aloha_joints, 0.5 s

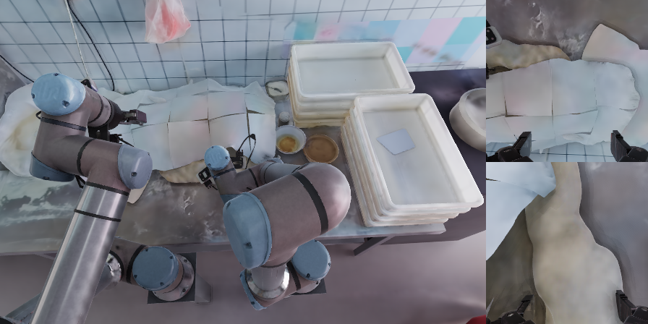R joints 111 -83 138 -166 -99 -69, 397 32 61, 38 -1 -93, -93 0 -38, 88. L joints 73 -127 113 -103 -81 -15, 370 293 420, 49 2 -87, -2 100 1, 88. Camera -143 -32 1041, 50 -1 -86, -5 -100 -1
[1.269, -2.218, 1.972, -1.797, -1.413, -0.270, 1.00, 1.942, -1.445, 2.407, -2.889, -1.720, -1.208, 1.00]

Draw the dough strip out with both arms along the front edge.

[1.269, -2.218, 1.972, -1.797, -1.413, -0.270, 1.00, 1.905, -1.447, 2.320, -2.665, -1.658, -1.229, 0.53]
